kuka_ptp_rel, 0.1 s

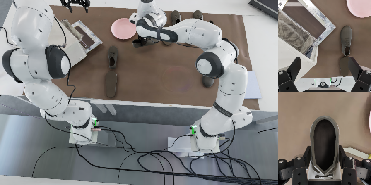R joints 16 36 28 -81 -13 116 -67, 553 55 91, -4 8 -100, 92 40 -1, 51. L joints -4 2 1 -90 -2 89 1, 555 409 332, -8 -3 -100, 0 -100 3, 88. Camera -180 20 1085, 33 2 -94, 6 -100 0

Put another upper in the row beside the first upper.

R: PTP_REL {A1 0.33, A2 0.31, A3 0.71, A4 0.21, A5 -0.63, A6 -0.38, A7 -3.06}
R: GRIP(11.1)
L: GRIP(88.4)
